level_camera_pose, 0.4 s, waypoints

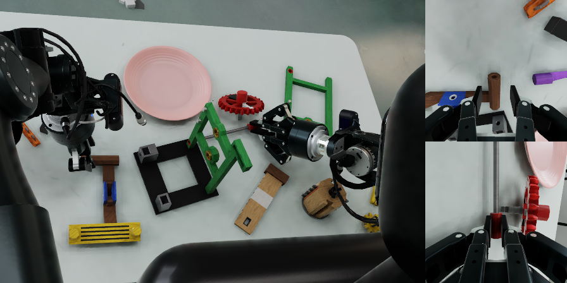R 328 828 502, -51 69 52, -28 -70 66, 15. L -16 822 388, 26 97 4, -12 -1 99, 43. Camera 857, 23 85 47, 96 -27 0
R582707376449569552472430566015 L496706347526597504488499599043

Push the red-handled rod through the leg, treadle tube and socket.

R582707376449569552472430566000 L497709347526597503489500599044
